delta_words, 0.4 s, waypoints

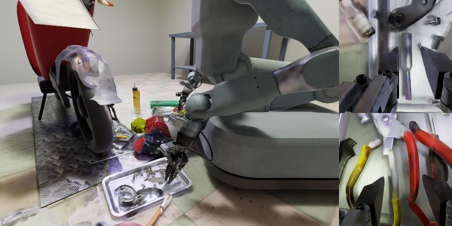R 79 464 1411, -38 92 -3, -15 -3 99, 41. L -6 451 530, -37 91 -21, -49 0 87, 23. Camera 497, 0 33 94, 100 0 0

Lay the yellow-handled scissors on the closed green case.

R left 6 down 12 tipaway 0 close 41 L right 17 up 43 away 11 tipaway 0 close 1
